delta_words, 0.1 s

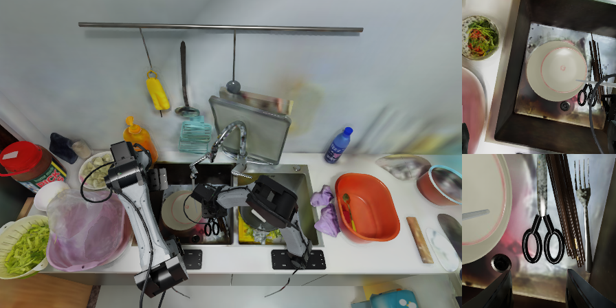R -62 1021 387, -15 97 18, 99 13 11, 40. L -264 729 375, -8 92 39, 98 0 21, 98. Camera 1178, 2 83 56, 100 -2 0

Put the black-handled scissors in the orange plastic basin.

R left 11 down 33 away 9 tipaway 2 cw 1 close 1 L right 0 open 1
